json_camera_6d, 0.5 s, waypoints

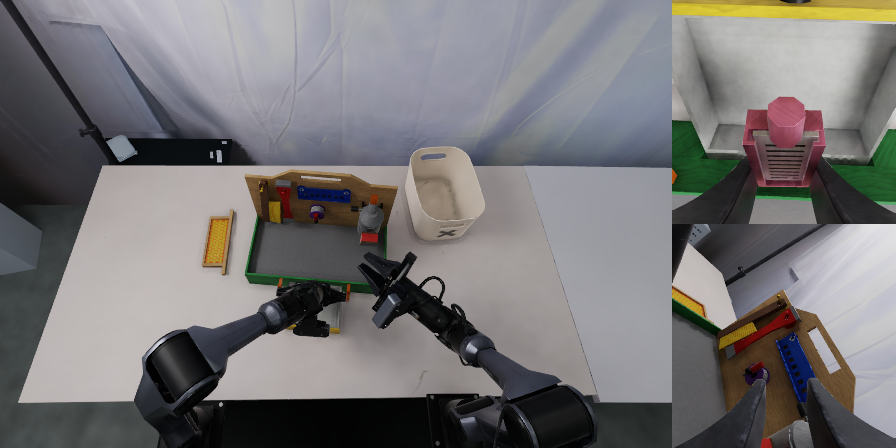R 68 86 799, -75 -58 32, 37 -77 -52, 26. L -55 174 943, 4 9 100, -100 -7 5, 34. Camera 988, 2 -48 -88
{"right": {"position": [0.068, 0.086, 0.799], "rotation": [-0.550, 0.268, -0.791, 0.371, -0.770, -0.519], "gripper": 0.026}, "left": {"position": [-0.055, 0.174, 0.943], "rotation": [-0.069, 0.994, -0.088, -0.997, -0.066, 0.046], "gripper": 0.034}}

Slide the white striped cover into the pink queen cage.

{"right": {"position": [0.068, 0.087, 0.799], "rotation": [-0.548, 0.271, -0.791, 0.368, -0.771, -0.520], "gripper": 0.026}, "left": {"position": [-0.058, 0.180, 0.949], "rotation": [-0.093, 0.991, -0.100, -0.995, -0.090, 0.032], "gripper": 0.000}}
